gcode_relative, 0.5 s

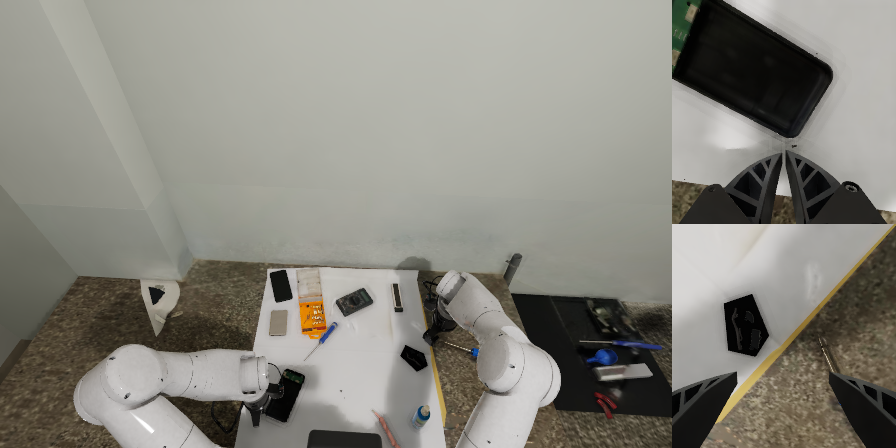R 475 -301 134, 1 0 -100, 71 -70 1, 79. L 250 247 40, 0 2 -100, -97 -23 -1, 13. Camera -75 16 1179, 70 3 -71, 6 -100 2

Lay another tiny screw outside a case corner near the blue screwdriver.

T1 G91 G1 X0.0 Y0.0 Z0.0 A0.0 B0.0 C0.0 S79.8
T2 G91 G1 X83.6 Y-95.6 Z6.1 A3.3 B-0.4 C-22.2 S12.3
